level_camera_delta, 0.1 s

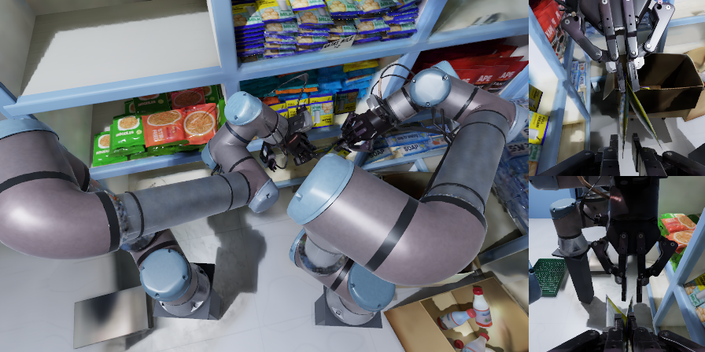R 205 742 510, -71 69 -16, -21 0 98, 9. L 135 774 509, 62 77 13, 8 10 -99, 18. Camera 1346, 0 87 49, 100 0 0

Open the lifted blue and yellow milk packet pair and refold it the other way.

R500500500500500500491 L505504502500500500501
